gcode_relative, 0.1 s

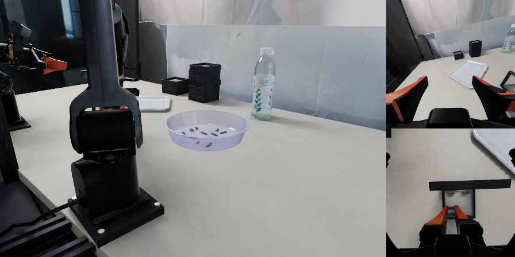R 187 21 38, 2 26 -97, 100 -6 0, 17. L 170 294 177, 98 3 -21, -1 -98 -17, 100. Camera -194 -637 289, 69 63 -36, 67 -74 0

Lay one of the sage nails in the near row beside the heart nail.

T1 G91 G1 X0.0 Y0.0 Z0.0 A0.0 B0.0 C0.0 S14.2
